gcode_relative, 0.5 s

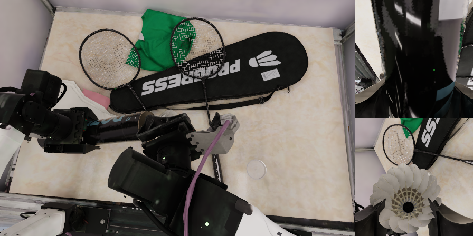R 249 55 305, 80 10 -59, -46 -53 -71, 45. L 238 243 168, 1 -15 -99, 100 9 -1, 62. Camera 149 3 776, 25 3 -97, 10 -99 -1

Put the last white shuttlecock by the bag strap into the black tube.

T1 G91 G1 X-0.1 Y0.5 Z-0.9 A0.0 B0.0 C0.0 S39.8
T2 G91 G1 X0.0 Y0.0 Z0.0 A0.0 B0.0 C0.0 S20.4
